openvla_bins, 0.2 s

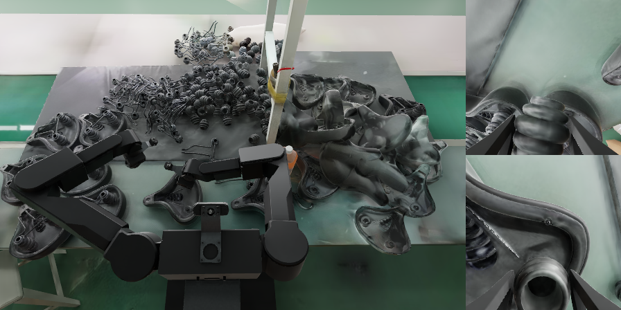R -208 109 1190, -31 33 89, 29 -86 42, 50. L -415 26 1125, -25 46 85, 57 78 -26, 47. Camera 1166, 1 -51 -86

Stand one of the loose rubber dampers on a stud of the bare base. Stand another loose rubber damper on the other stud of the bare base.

129 129 130 128 128 128 78 128 128 128 128 128 128 77
